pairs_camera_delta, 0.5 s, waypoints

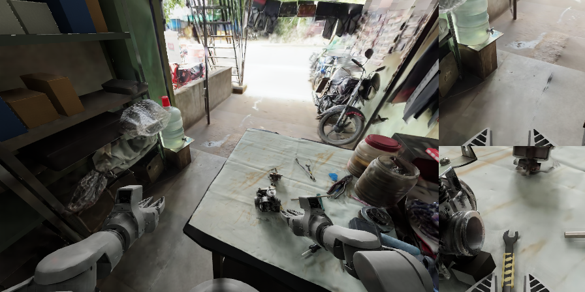R 281 282 681, -8 15 99, 99 -6 9, 23. L -221 193 568, -2 0 100, 100 -1 2, 30. Base. Camera 649, 0 -81 -59

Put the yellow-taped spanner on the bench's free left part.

R: position x=+1 y=+5 z=-2 rotation rx=+0.6 ry=+0.3 rz=+0.2 grip=-23 | L: position x=+0 y=+0 z=+0 rotation rx=-0.1 ry=-0.1 rz=+0.0 grip=+1
